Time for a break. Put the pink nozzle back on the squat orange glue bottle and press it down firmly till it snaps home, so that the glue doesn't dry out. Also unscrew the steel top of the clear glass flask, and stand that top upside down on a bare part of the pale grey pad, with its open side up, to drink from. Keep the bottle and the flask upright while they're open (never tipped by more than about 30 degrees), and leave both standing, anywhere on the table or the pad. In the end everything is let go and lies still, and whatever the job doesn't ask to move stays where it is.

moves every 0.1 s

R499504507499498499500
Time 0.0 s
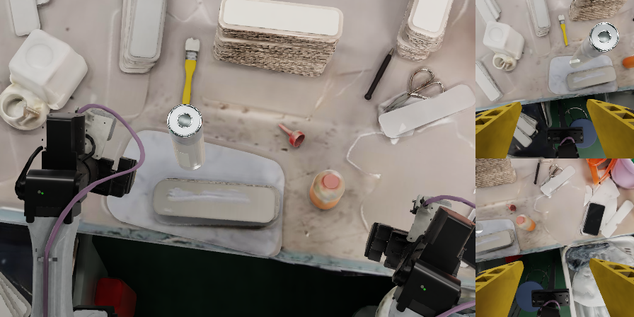C573 R580800303512589544596501472095 L445797341509588546597503476095

R497508513497495499500
R493513528496490497495
R489515540495486494495
R483518549496482492492
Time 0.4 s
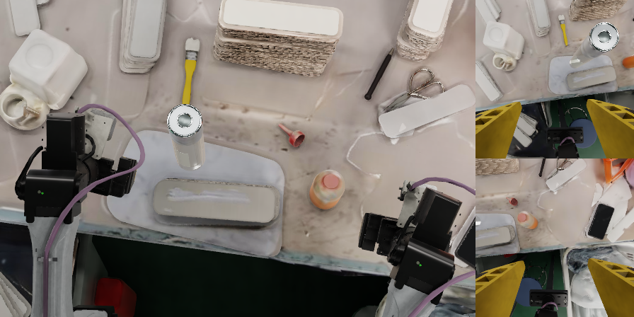C573 R576805310508592538598499482089 L445797341509588546597503476095

R479518553496480490495
R473520553497479489492
R470521553497478489495
R464524550498478489492
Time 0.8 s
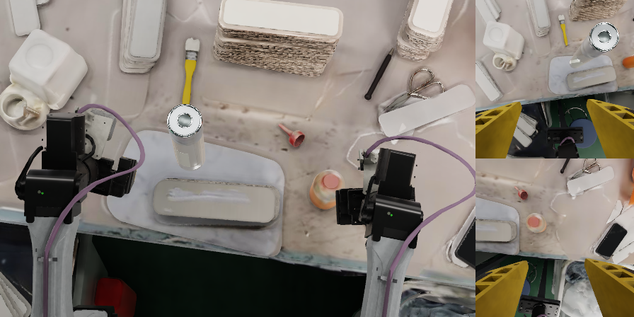C573 R566815326507594533599491505080 L445797341509588546597503476095

R461525548498478489495
R458527547498478489492
R458528547498478488495
R461530548499478488493
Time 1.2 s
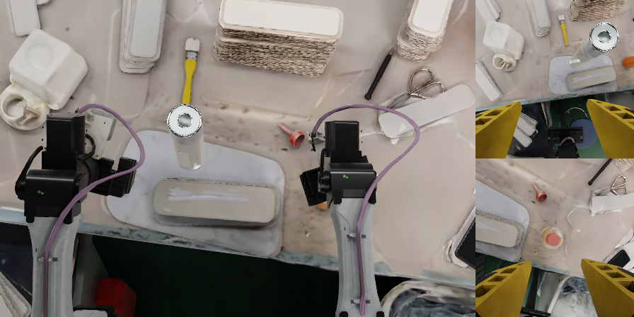C573 R551826339508595529594483530070 L445797341509588546597503476095

R463532548499478488495
R469534551498478489493
R473536553498478489495
R478542553498478489493
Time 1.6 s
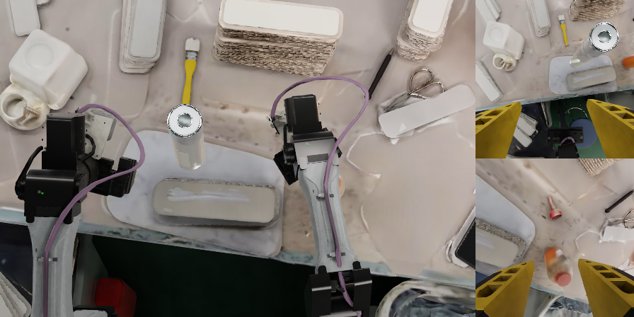C573 R541839355511596527583476550062 L445797341509588546597503476095

R480547550497477489495
R483546543496479490494
R485543537497480491500
R489531524497485493500
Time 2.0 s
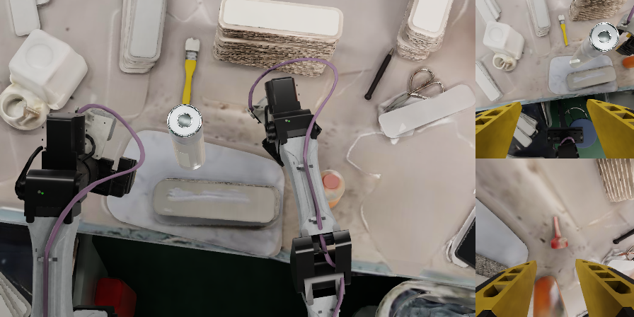C573 R536854369514596525571472565055 L445797341509588546597503476095

R492520514498488495500
R494508508499492497500
R496503504500494497500
R496503503500496498500
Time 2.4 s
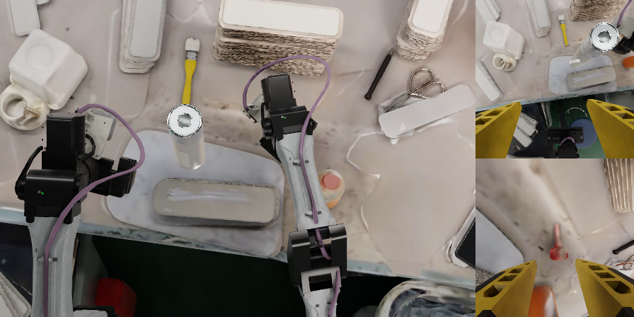C573 R536857372515595526566471570055 L445797341509588546597503476095

R496504501499497498500
R498503499
R500500497498499500500
R499500497
R499500497
R499500498
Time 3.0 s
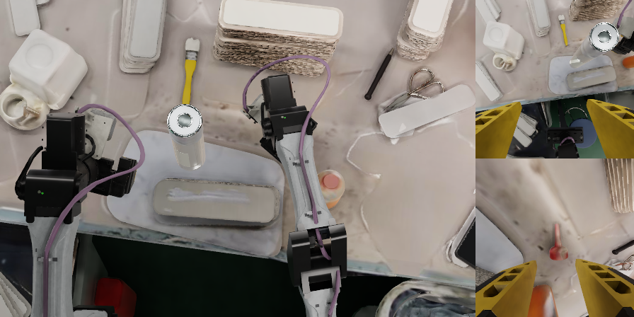C573 R536857371515596526565471570055 L445797341509588546597503476095

hold
hold
R500504500498499499500
R501509501497499499500
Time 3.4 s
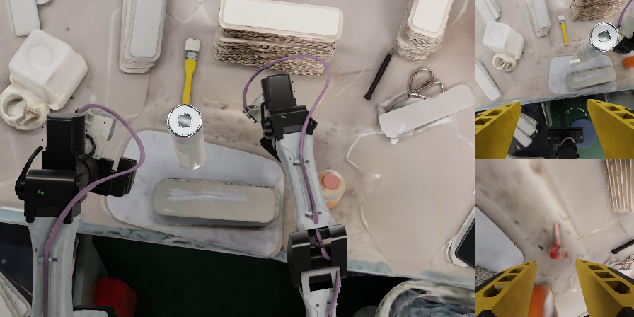C573 R536856372515595526565471570055 L445797341509588546597503476095

R505518502496500497500
R509527501493501494500
R513532501493501494500
R515531502493502494500
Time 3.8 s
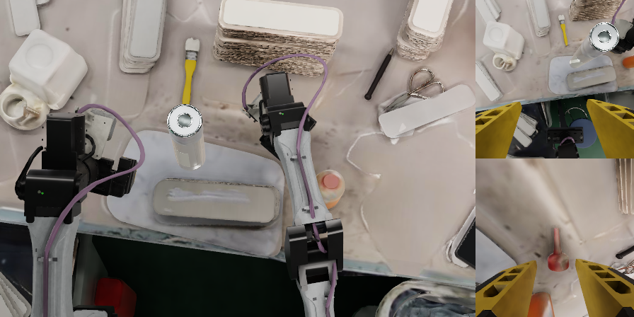C573 R536862373518596523565472571055 L445797341509588546597503476095

R514529500495501495500
R514527502497501497500
R512521500497501497500
R509518501
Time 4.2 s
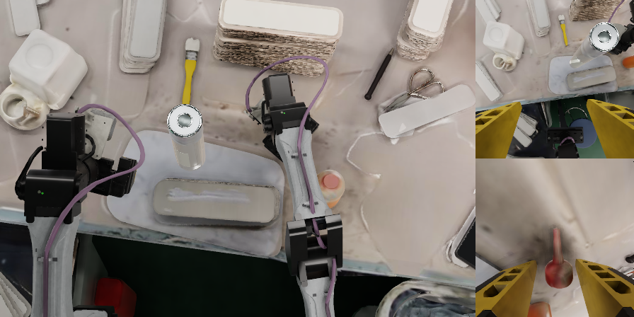C573 R539867374520596520565472570055 L445797341509588546597503476095

R507515500
R506515499
R506515499498499498500
R506515498498499498500
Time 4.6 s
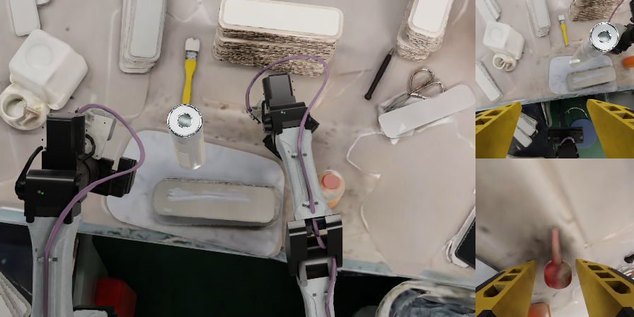C573 R539867374520596521565471571055 L445797341509588546597503476095

R506515498497500498500
R506515498497500498500
R506515498497500498460
R506515498497500498460
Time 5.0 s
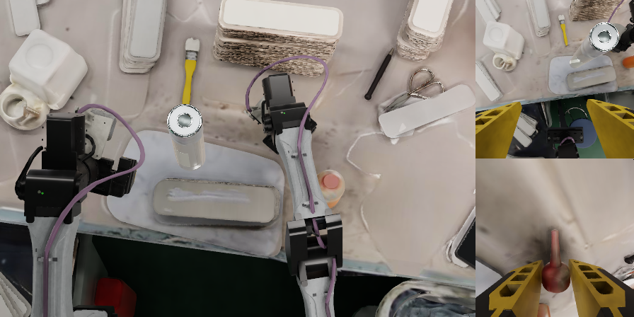C573 R539868374520596521565471571035 L445797341509588546597503476095

R506514498497500498465
R506513498498500499466
R506513498498500498466
R506513498498500498466
R503500499500499500490
R501488500503499502490
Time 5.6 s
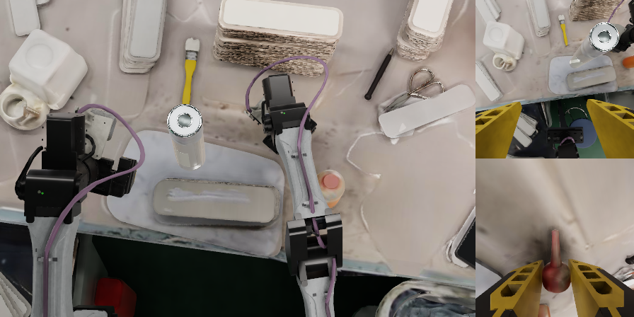C573 R539868374520596521565471571034 L445797341509588546597503476095

R502478500506499508490
R503468500509499514490
R511456504514500523490
R518446513520502530490
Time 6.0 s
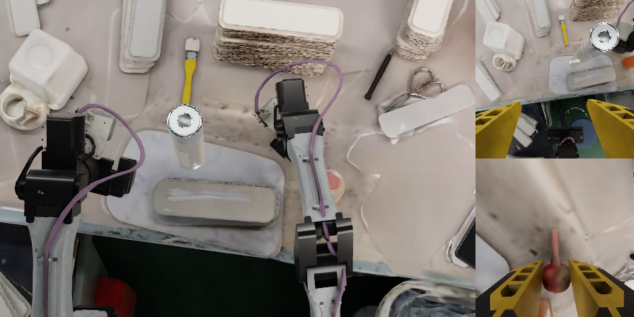C573 R542864371508597524569477568034 L445797341509588546597503476095

R522443521525504536490
R522445525527505539490
R519455525527504540490
R516463525527503539468
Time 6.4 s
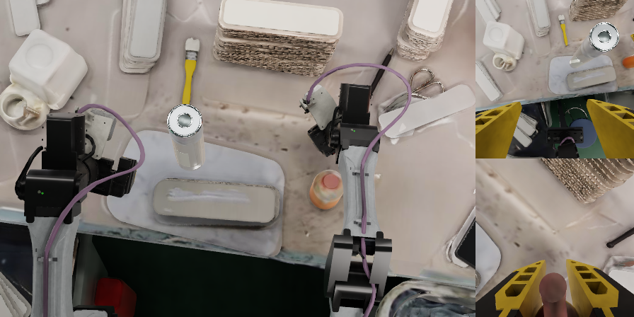C573 R554853375479587545582490557029 L445797341509588546597503476095

R518472523527503536472
R521475521528503533472
R525480515529502527472
R528482511530502523490
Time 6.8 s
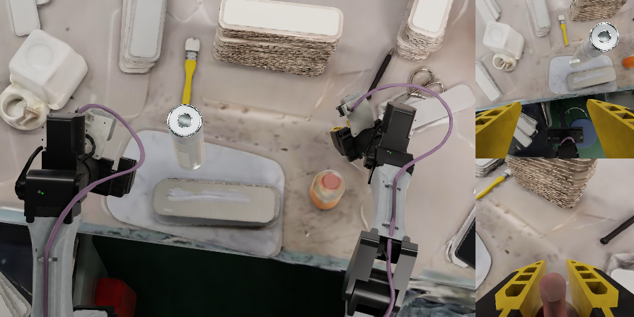C573 R564858377461568561587506549029 L445797341509588546597503476095

R529482502531501519490
R529480495532501516490
R527478485532500513490
R525474478533499510490
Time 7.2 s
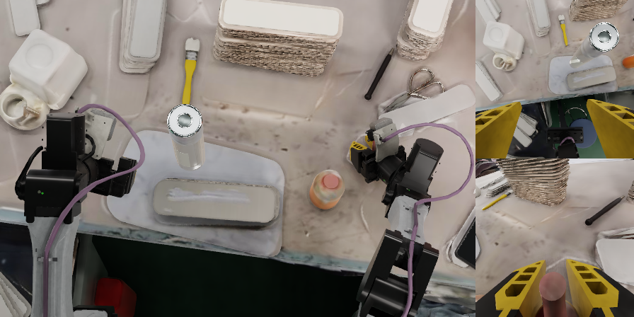C573 R573865372456551574589513545029 L445797341509588546597503476095

R520469470533497507490
R516466464533496505490
R510464463530495502490
R505463464527494500490
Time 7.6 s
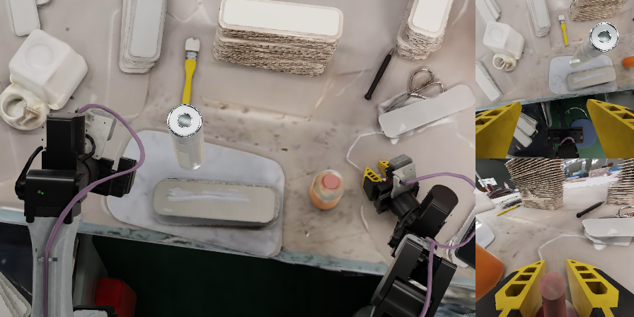C573 R580867359454530584589513544029 L445797341509588546597503476095

R500463474523494498490
R498466483519495497490
R497470492514495497490
R497475496511496497490
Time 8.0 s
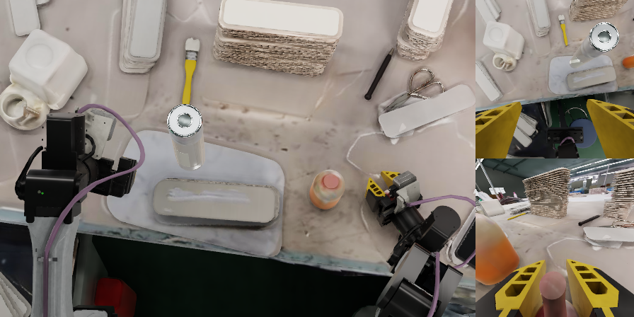C573 R580862352452518586587507548029 L445797341509588546597503476095

R499479497508497498490
R499483497506498498490
R499488499504499499490
R498492501
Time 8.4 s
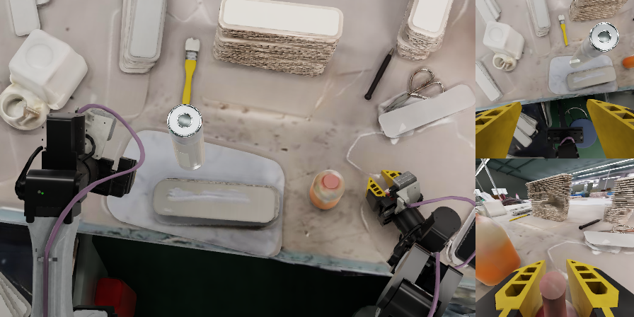C573 R580861352451515586587504549029 L445797341509588546597503476095

R498492501
R499493500
R500494500
R499494499
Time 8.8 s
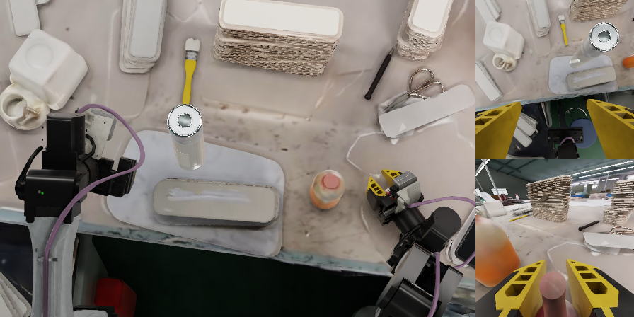C573 R580860352451514586587503549029 L445797341509588546597503476095

R499494500
R499495499
R499495499
R499495499
R499495499
R499495499
R499496499
